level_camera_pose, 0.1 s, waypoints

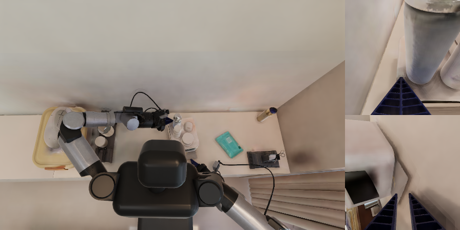R 136 1153 137, -48 48 74, 26 88 -40, 21. L 15 1058 360, 83 52 17, 20 1 -98, 0. Camera 1171, 1 94 35, 100 -1 0
R534788284452548574526588460021 L504765340583552517520501402000

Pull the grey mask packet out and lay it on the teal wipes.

R533788286452548574526588460022 L503766340584553516519499402000
